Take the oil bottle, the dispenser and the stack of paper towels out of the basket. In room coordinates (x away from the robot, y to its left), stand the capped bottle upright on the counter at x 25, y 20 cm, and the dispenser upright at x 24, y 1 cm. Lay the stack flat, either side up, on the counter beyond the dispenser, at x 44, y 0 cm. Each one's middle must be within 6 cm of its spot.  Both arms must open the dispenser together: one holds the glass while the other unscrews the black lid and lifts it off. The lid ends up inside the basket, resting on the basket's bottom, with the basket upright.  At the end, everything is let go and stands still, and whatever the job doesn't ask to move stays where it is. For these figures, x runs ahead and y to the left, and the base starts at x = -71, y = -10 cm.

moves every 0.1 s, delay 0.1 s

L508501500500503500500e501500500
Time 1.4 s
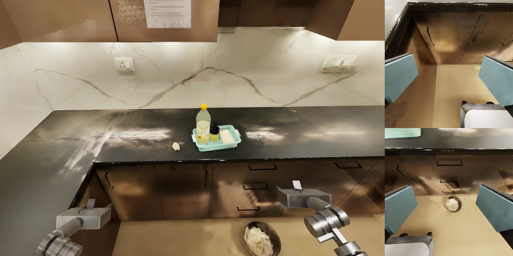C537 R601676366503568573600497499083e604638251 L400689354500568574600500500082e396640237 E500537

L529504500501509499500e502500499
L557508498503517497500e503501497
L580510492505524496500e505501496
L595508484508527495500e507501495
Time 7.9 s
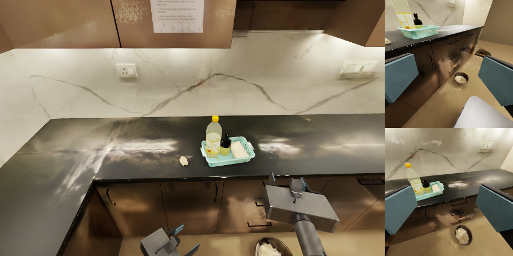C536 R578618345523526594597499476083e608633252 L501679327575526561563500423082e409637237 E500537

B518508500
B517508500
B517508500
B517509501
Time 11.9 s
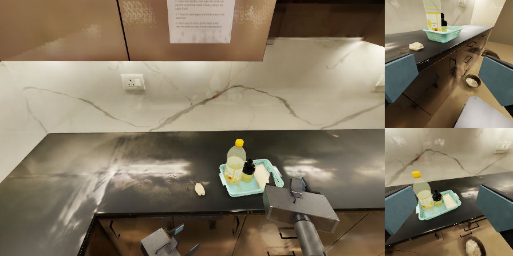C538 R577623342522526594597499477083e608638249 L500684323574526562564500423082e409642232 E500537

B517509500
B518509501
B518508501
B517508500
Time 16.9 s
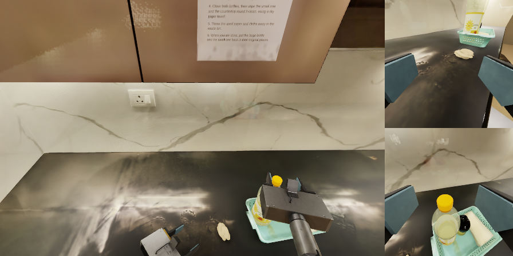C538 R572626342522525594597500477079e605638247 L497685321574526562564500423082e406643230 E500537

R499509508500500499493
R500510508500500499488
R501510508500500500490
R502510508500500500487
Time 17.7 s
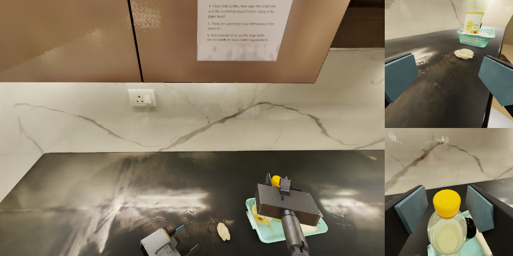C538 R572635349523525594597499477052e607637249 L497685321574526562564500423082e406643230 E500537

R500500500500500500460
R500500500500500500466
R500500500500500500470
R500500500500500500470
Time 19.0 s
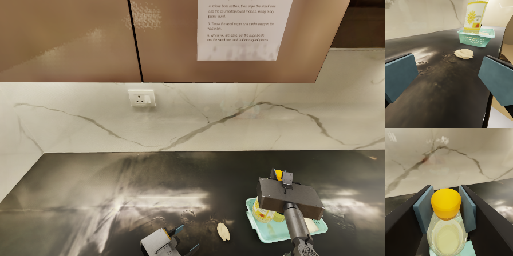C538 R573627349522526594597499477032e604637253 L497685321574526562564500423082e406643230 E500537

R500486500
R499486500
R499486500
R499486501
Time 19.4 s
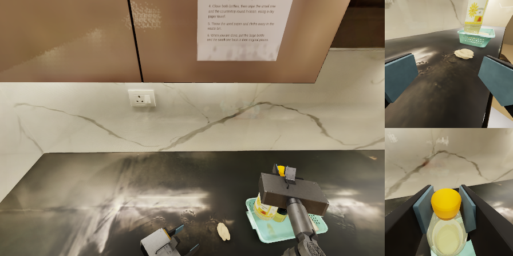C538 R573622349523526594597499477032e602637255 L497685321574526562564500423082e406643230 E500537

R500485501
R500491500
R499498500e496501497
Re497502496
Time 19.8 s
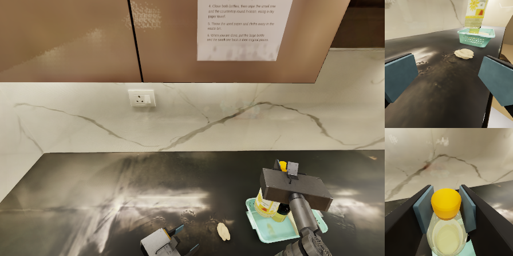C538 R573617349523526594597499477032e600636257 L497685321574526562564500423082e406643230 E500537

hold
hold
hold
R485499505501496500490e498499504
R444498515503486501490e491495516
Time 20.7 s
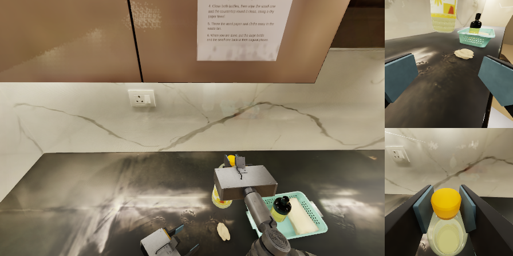C538 R523618356481521596598503518032e591630270 L497685321574526562564500423082e406643230 E500537

R379522485499470496490e467468539
R408523486498476496490e471469532
R439520490499483496490e479475522
R469512496500491497490e487485512
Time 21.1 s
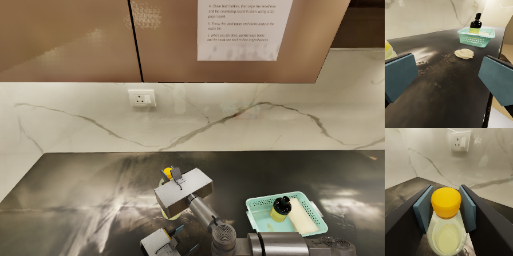C538 R474629350445525579582501557032e578619285 L497685321574526562564500423082e406643230 E500537

R490504499500497498490e495494504
hold
hold
hold
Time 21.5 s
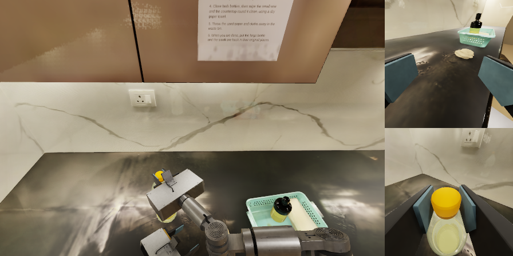C538 R469632350441527576579499561032e575615288 L497685321574526562564500423082e406643230 E500537

hold
R500505500
R500511500
R500511500
R500510500
R500508499
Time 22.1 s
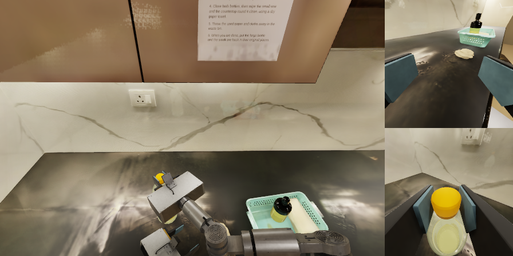C538 R469635350441527576579498561032e575616287 L497685321574526562564500423082e406643230 E500537

R500505500
R500503500
R500502500e500496505
R500501500500500500536e500495505
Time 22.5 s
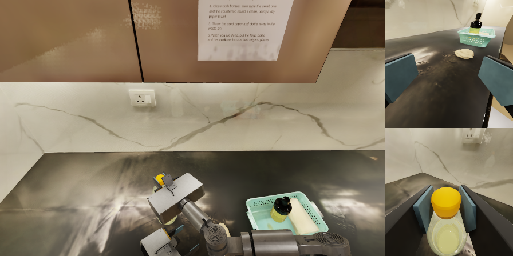C538 R469637350441526576579499561032e575617286 L497685321574526562564500423082e406643230 E500537

R500500500500500500536
R500501500500500501527
R500500500500500500508
hold
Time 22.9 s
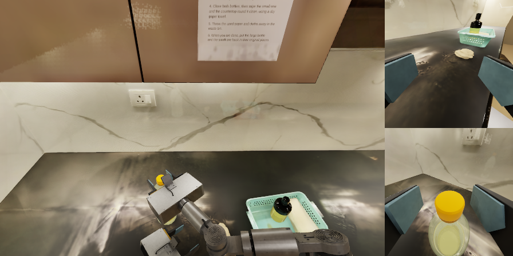C538 R469636350440525576579499562066e575616287 L497685321574526562564500423082e406643230 E500537

hold
hold
R502495498
R503490495
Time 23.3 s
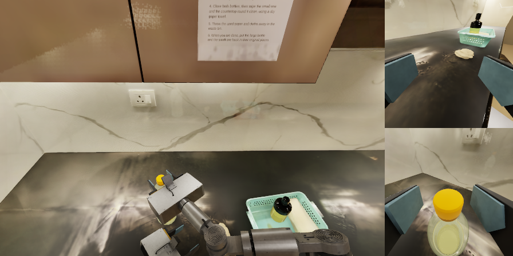C538 R469636350441526576579499561066e575616287 L497685321574526562564500423082e406643230 E500537

R504488495
R504488496
R504488495
R504488495
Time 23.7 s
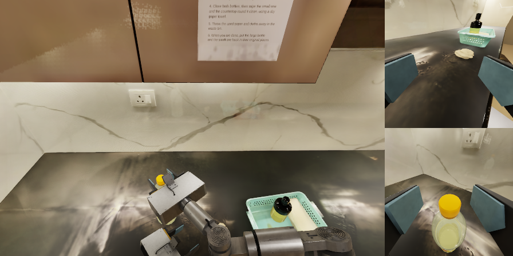C538 R470631347440526576579499562066e577615289 L497685321574526562564500423082e406643230 E500537

R504489495
R504488495
R503488495e503493508
R502494498e501494506
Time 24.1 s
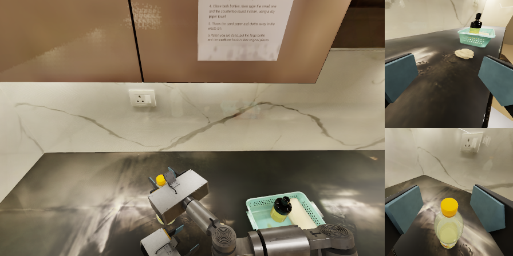C538 R472626345441526576579499562066e578614290 L497685321574526562564500423082e406643230 E500537

R501498500
hold
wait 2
R506501507498503501500e501500500
R526505526493512504500e505500501
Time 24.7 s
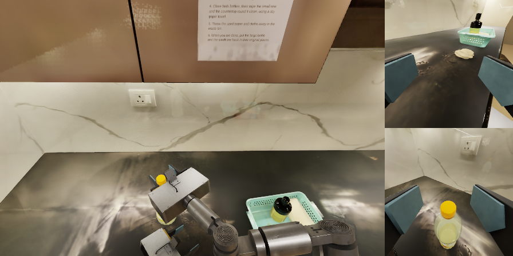C538 R473624345441525577579499561066e579613291 L497685321574526562564500423082e406643230 E500537

R552510547486522508500e511500503
R578516560480531511500e517499505
R600524561476538515500e521498505
R616530552473544518500e525498505
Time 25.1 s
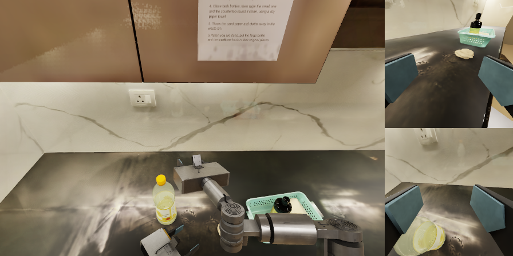C538 R500631366469540586594523523066e584613293 L497685321574526562564500423082e406643230 E500537

R625536533471548520500e526497505
R623538511470549521500e529497504
R613538489470548521500e529497502
R596534471471547521500e528498501
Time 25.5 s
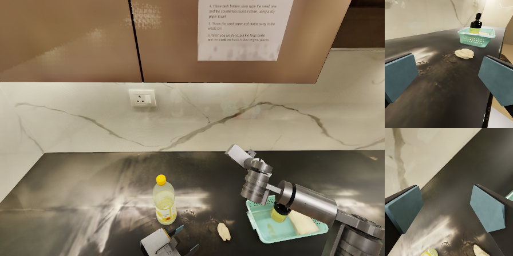C538 R554648377511575565569542441066e596612294 L497685321574526562564500423082e406643230 E500537

R576527459472543520500e526498500
R555518454475537519500e524498499
R538510456478531517500e522498498
R525503463481524514500e517498499
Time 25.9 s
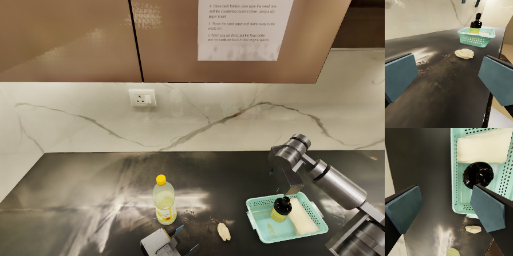C538 R585659358512597519506519402066e607611294 L497685321574526562564500423082e406643230 E500537

R515499473486516510500e512498499
R507498484493508505500e507499499
R502499495498503502500e502500499
hold
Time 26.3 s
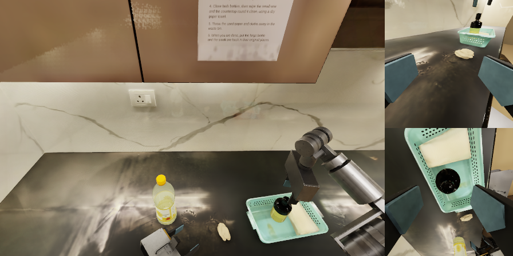C538 R591659348501600501484501401066e612610294 L497685321574526562564500423082e406643230 E500537

hold
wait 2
R501505499
R501511499
R501513499500500500494
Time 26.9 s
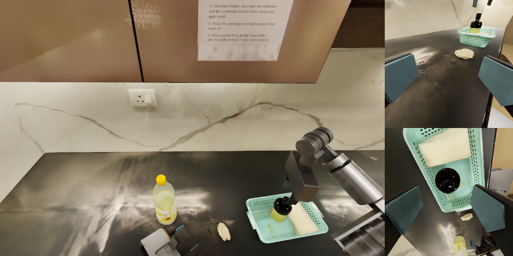C538 R591660348500600501483501401066e612611293 L497685321574526562564500423082e406643230 E500537

R501512499500500500494
R500512499499500500491
R500513499499500500493
R500513499500500500491
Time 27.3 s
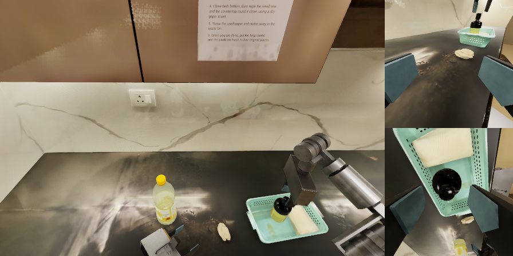C538 R591665348500600500483500401058e612613292 L497685321574526562564500423082e406643230 E500537

R500512499500500500492
R500511500500500500491
R500510500500499500493
R500505499500499500460
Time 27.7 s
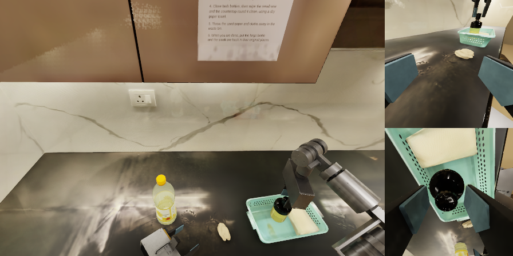C538 R591670348500600500483500401047e612614290 L497685321574526562564500423082e406643230 E500537

R500501499500500500460
R500500500500500500470
R500500500500500500476
R500500500500500500476
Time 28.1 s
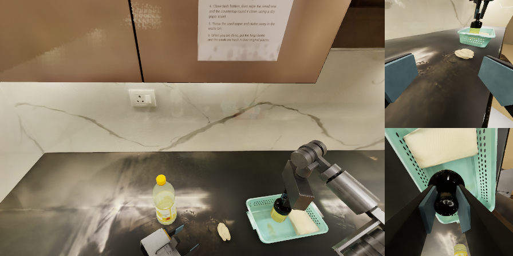C538 R591671347500600500483500401025e612615290 L497685321574526562564500423082e406643230 E500537

R500500500500500500476
R500494500
R500488500
R500487500
R500486501
R500486501
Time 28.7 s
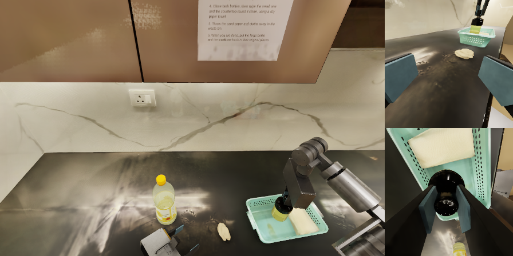C538 R591667347501600500484500401025e612614291 L497685321574526562564500423082e406643230 E500537

R500486501
R500486501
R500486501
R500487500
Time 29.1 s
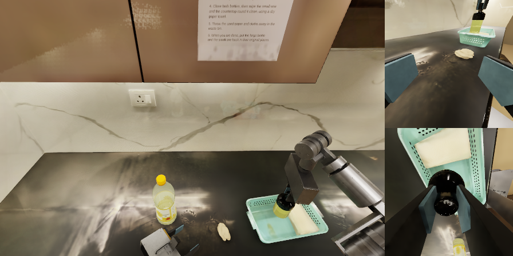C538 R591661347501600500484500401025e612611293 L497685321574526562564500423082e406643230 E500537

R500487500
R500486501
R500486501
R500486501
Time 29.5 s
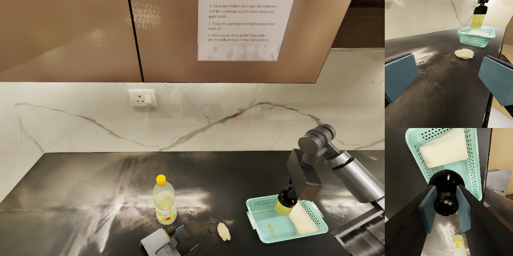C538 R591655347501600500484500401025e612609294 L497685321574526562564500423082e406643230 E500537

R500486501
R500492501
hold
hold
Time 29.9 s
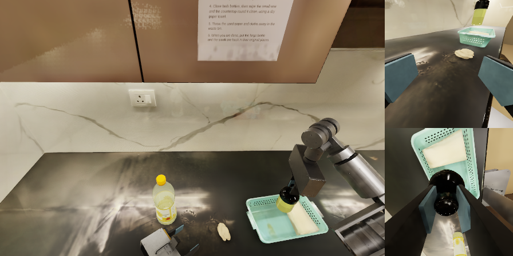C538 R592651347501600500484500401025e612607296 L497685321574526562564500423082e406643230 E500537

hold
R490501501e495498502
R462502503499499501490e482494509
R429503503498498502490e466487515
R406502499e453481518
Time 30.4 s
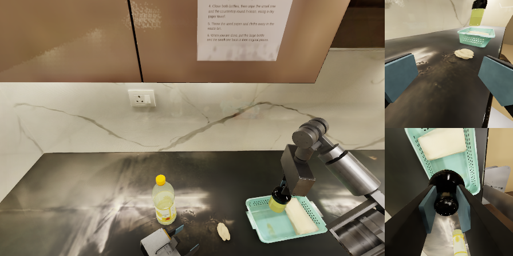C538 R580652348499600499484499401025e606605298 L497685321574526562564500423082e406643230 E500537

R397501492499500501490e445475516
R400500484499502500490e442472512
R411500480500504498490e443471506
R427499480502505497490e448474501
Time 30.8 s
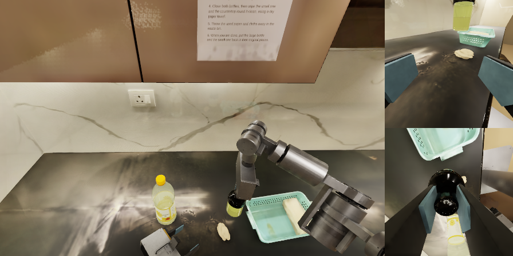C538 R536653344498600497481497402025e584595304 L497685321574526562564500423082e406643230 E500537

R447499484503505497490e460480497
R470499491502503499490e476488497
R490499498e492495499
hold
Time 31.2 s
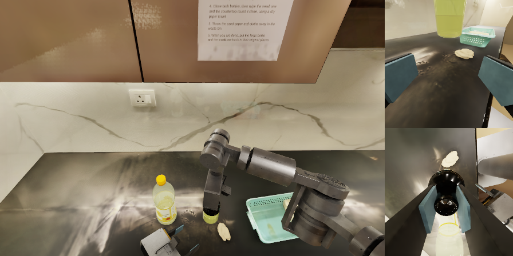C538 R516653337500600500475500403025e569588304 L497685321574526562564500423082e406643230 E500537

hold
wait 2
L503501502e502500504
L512504508e509500514
L522508516500501499500e517499526
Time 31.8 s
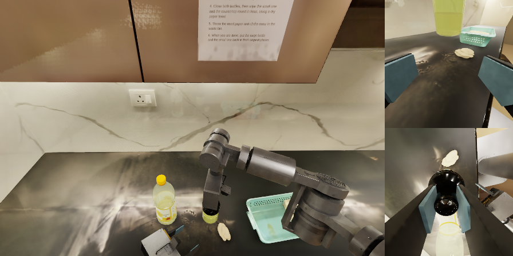C538 R516653338500600500475500403025e569587304 L498686322574526562564500423082e407643232 E500537

L529508523e522497536
L532507526e527494539
L531504526500501500500e528491539
L526502524e525489535
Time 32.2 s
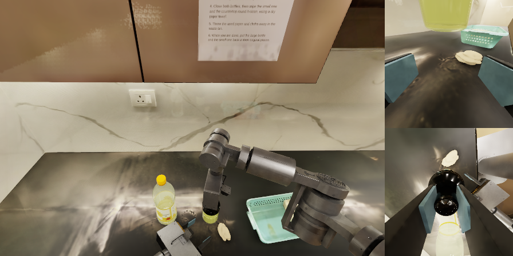C538 R516653338500600500475500403025e569587304 L510690331575526561563499423082e416641245 E500537

L520500519e520490528
L512499512e512493517
L504500504e504497506
hold
